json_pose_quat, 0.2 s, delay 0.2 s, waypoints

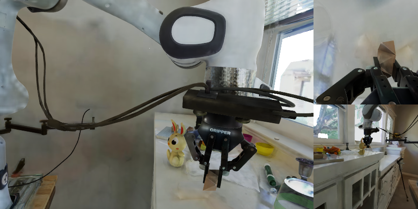R 532 -287 57, -2 1 -100, -78 63 2, 22. Camera 308 -579 248, 30 94 -14, 95 -29 8
{"arm": {"position": [0.532, -0.287, 0.057], "rotation": [0.006, 0.431, -0.902, -0.008], "gripper": 0.022}}

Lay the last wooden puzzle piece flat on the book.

{"arm": {"position": [0.550, -0.199, 0.179], "rotation": [0.000, 0.427, -0.904, -0.004], "gripper": 0.000}}
